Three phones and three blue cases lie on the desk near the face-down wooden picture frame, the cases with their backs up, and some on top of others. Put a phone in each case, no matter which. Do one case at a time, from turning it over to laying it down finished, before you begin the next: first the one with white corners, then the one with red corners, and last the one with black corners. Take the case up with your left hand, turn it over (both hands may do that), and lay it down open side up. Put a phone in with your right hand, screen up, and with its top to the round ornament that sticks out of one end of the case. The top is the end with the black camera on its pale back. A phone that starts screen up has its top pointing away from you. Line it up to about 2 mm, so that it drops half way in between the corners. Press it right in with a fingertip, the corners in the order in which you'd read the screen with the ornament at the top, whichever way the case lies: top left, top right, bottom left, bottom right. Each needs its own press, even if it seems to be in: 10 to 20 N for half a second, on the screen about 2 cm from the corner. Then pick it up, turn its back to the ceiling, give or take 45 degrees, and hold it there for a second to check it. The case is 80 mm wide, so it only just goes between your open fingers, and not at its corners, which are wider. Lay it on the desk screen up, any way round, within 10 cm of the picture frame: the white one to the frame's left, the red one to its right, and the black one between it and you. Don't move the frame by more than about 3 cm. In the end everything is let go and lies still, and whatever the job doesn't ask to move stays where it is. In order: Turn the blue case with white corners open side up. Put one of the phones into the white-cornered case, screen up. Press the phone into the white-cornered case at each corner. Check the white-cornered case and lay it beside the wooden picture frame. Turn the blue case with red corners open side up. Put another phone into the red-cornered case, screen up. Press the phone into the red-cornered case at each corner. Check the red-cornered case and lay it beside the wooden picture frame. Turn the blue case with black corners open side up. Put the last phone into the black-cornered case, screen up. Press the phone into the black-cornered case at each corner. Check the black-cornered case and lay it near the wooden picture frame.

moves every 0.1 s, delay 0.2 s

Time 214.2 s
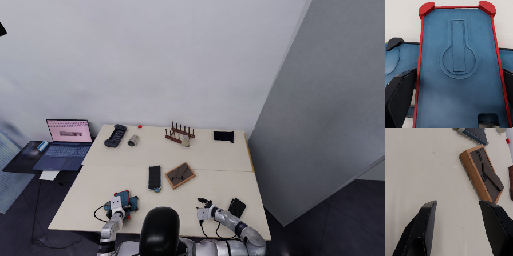C545 R510739340431549554508432573044e563691282 L401755344478566572596501529082e413725268

hold
L501500500500500499483
L501500500500501499483
L501500500500500499486
L500500500500500500486
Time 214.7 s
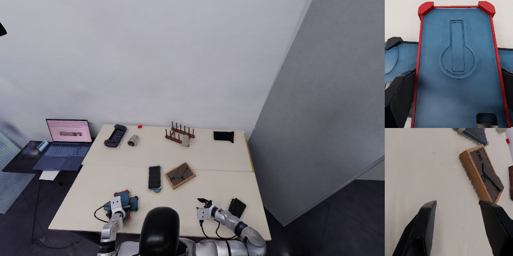C545 R510739340431549554508432573044e563691282 L402755344478566572596500529079e413725268

L500500500500500500486
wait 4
R499500499502499499500 L500494500
R499500499504499498500 L500488500
R498499498506499497500 L502480501501502500490
R498500498507499497500 L503474502502504501490
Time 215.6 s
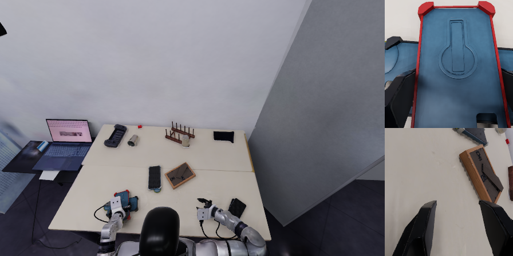C545 R510739339431549554507431572044e563691282 L402754343479567572596500529079e413725268

R498499497508498496500 L509474502503509502490
R499500497509498496500 L514475502504513503490
R498500496510498496500 L519476502506517504490
R498500496511498495500 L522476502507520504490
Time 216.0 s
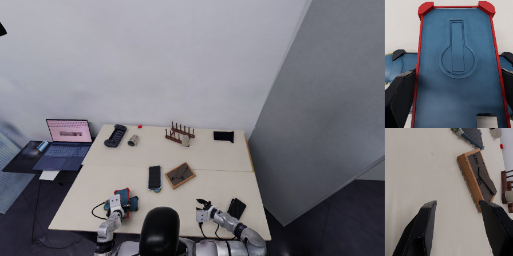C545 R509738339432546557504425566044e563692281 L404747343483565574598501522079e411723269

R497500495511497495500 L522475503508521504490
R496500495510497495500 L520474505509520505490
R497500496510498495500 L520474505509520505490
R496500496510498496500 L520475504509520505490
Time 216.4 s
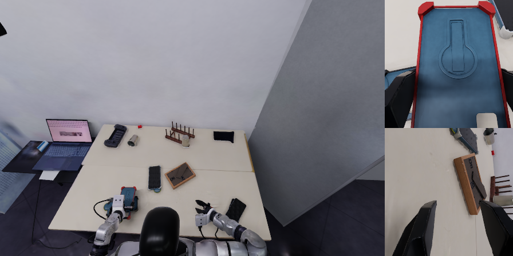C545 R508738337432542561498417555044e563692280 L412740343500560580600503497079e407718266

R496500495511498496500 L520476504508521505490
R496500495511497496500 L520478504508521505490
R496500495511497495500 L520481504509520505490
R496500495510497495500 L520484503509520505490
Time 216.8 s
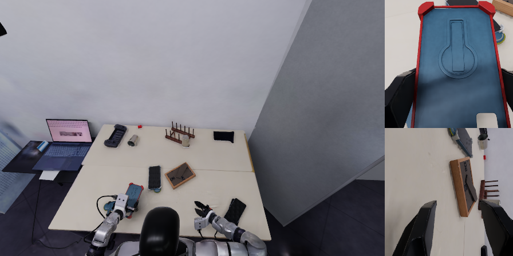C545 R507738336433537564493411544044e563693279 L421733344520554582595508471079e404713264

R496500494510498496500 L520486503508521505490
R496499494510497496500 L520487503508521505490
R496499494511497496500 L519489503508520505490
R496499495511497496500 L520489502508520505490
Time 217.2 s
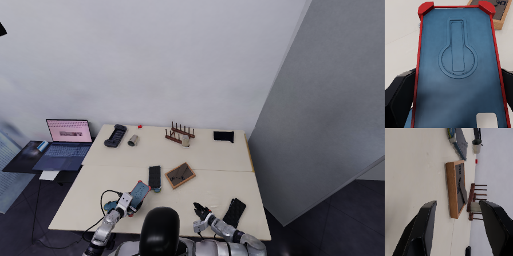C545 R505737335433532567487406532044e563694278 L429728344539548578584516448079e403709264

R495500494511498496500 L520489502508520505490
R495500494510497496500 L520490502508521505490
R495500494510497496500 L519493502507521505490
R496500494511497495500 L519496502507521505490
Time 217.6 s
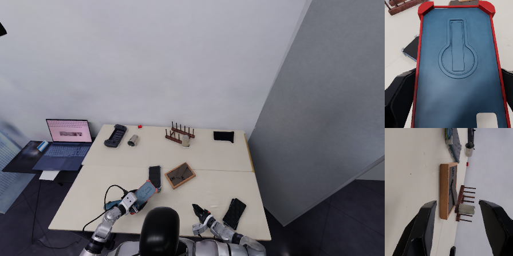C545 R504737333432527568481404519044e563696277 L437724344556544570567524430079e401708267

R496500494511498495500 L519500502507520505490
R496500494511498495500 L520502501507520505490
R495500494510497496500 L520503500507520505490
R495500493510497496500 L520504500506521505490
